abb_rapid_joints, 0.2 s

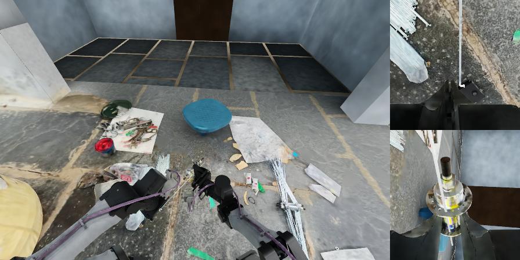R joints 25 76 29 40 -27 -91, 349 -37 216, 61 79 -12, 11 7 99, 23. L joints -41 67 70 -72 -1 0, 164 111 205, 29 -22 -93, -65 -76 -2, 2. Camera -44 -53 876, 70 2 -71, 3 -100 0
T_ROB_R: MoveAbsJ [25.2,76.0,28.7,39.6,-27.0,-91.1], vmax, fine, tool0;
T_ROB_R: g_MoveTo 22.5;
T_ROB_L: MoveAbsJ [-40.9,67.3,70.0,-71.6,-1.3,-0.4], vmax, fine, tool0;
T_ROB_L: g_MoveTo 2.3;

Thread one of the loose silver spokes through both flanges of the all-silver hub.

T_ROB_R: MoveAbsJ [24.7,76.1,29.0,39.9,-23.9,-92.1], vmax, fine, tool0;
T_ROB_R: g_MoveTo 0.0;
T_ROB_L: MoveAbsJ [-40.8,65.7,67.4,-72.7,-0.5,-1.0], vmax, fine, tool0;
T_ROB_L: g_MoveTo 2.0;
